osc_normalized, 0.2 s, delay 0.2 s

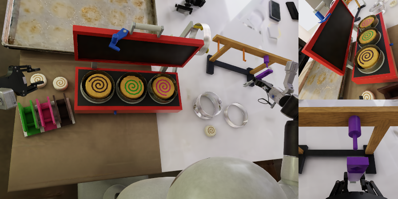R 481 -627 126, 73 -19 -66, -26 -97 -1, 26. L 439 339 212, 49 -74 -47, -80 -17 -57, 34. Camera 153 203 864, 29 -31 -91, -11 -95 29

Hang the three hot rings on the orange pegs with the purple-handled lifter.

[-0.003, 0.006, 0.007, 0.000, 0.000, 0.000, 1.00, 0.000, 0.000, 0.000, 0.000, 0.000, 0.000, 0.02]
